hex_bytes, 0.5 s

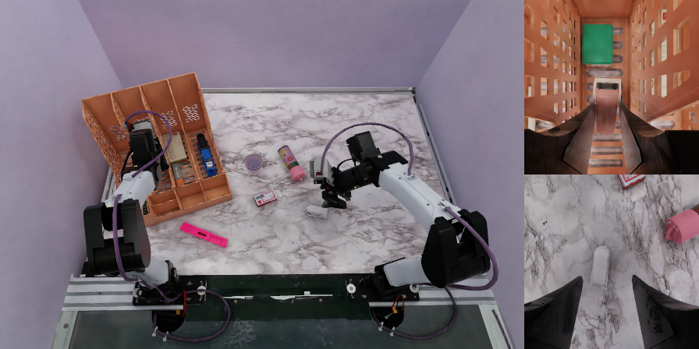R 195 854 397, -68 73 2, 3 0 100, 57. L -332 885 531, -27 65 72, 94 0 35, 26. Camera 961, 1 88 48, 100 -2 0

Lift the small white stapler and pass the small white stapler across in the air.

70C7A66666FD90390D572800800800800800800FFF
